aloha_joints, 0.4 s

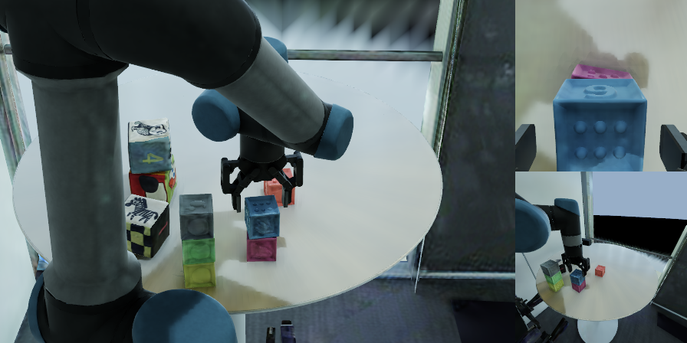R joints -208 -85 128 -133 -90 -39, 435 -78 113, 0 1 -100, 20 -98 -1, 75. Camera -562 -97 873, 82 2 -57, 3 -100 0
[-3.628, -1.483, 2.241, -2.325, -1.568, -0.689, 0.88]

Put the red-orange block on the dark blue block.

[-3.623, -1.512, 2.186, -2.245, -1.566, -0.685, 0.88]
